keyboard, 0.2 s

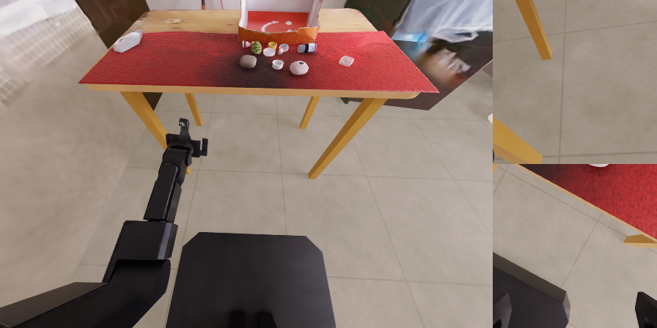R 218 49 313, -20 90 38, 89 0 45, 76. L -220 496 407, -3 50 87, 99 15 -5, 99. Base. Camera 286, 0 86 50, 100 0 0

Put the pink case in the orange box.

R> x1 B 9 1 0.0
